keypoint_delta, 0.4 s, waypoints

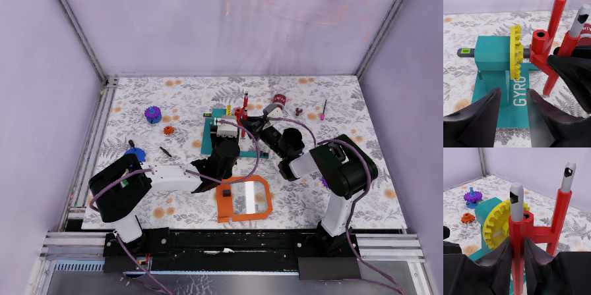R 68 785 581, -68 -15 72, 72 0 69, 14. L 5 785 532, 7 12 99, 100 0 -7, 28. Camera 965, -1 86 51, 100 1 0

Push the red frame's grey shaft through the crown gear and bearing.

R488498500509500508488500489 L500500500496500500504500500
